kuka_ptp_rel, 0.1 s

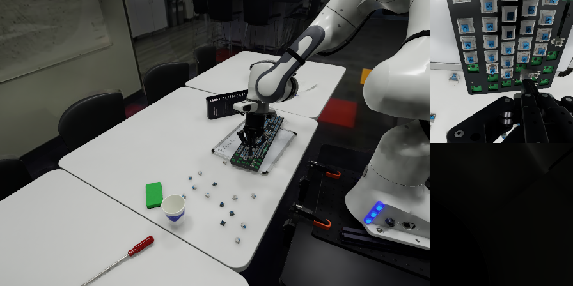R joints -76 49 41 -130 -33 146 -103, 415 -148 67, -9 36 -93, -100 -5 8, 2. Camera 154 567 689, 41 -68 -60, -87 -50 -2

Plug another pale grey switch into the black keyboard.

PTP_REL {A1 0.09, A2 -0.15, A3 -0.08, A4 -0.12, A5 -0.14, A6 0.19, A7 0.26}
GRIP(0.2)
